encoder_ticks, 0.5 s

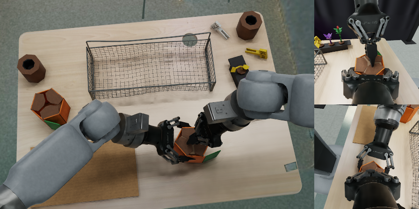R joints 1 42 -77 105 29 -27 -35, 323 -62 96, -8 45 -89, 99 16 0, 0. L joints 44 -57 29 -83 -12 5 50, 328 -81 56, -12 -81 -57, -99 14 0, 82. Camera 100 46 1077, 33 -4 -94, -11 -99 0
2059,2531,1175,3241,2374,1745,1646,0,2552,1401,2381,1105,1915,2105,2613,82

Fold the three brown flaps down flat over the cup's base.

2104,2506,1189,3292,2392,1707,1616,0,2552,1401,2381,1105,1915,2105,2613,80
